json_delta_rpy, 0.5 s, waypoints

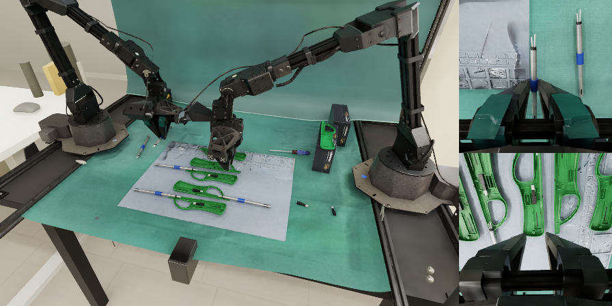R -76 -24 67, 3 5 -100, 100 -5 2, 24. L 34 226 50, 0 0 -100, -2 100 0, 8. Camera -630 -188 493, 79 22 -57, 27 -96 -1

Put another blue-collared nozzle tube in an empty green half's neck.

{"right": {"position": {"x": -38.1, "y": -167.6, "z": 0.5}, "rotation": {"roll": 14.8, "pitch": -0.4, "yaw": -8.7}, "grip": 0.39}, "left": {"position": {"x": -40.1, "y": -166.9, "z": 27.1}, "rotation": {"roll": 0.6, "pitch": 0.3, "yaw": -54.4}, "grip": 0.00}}
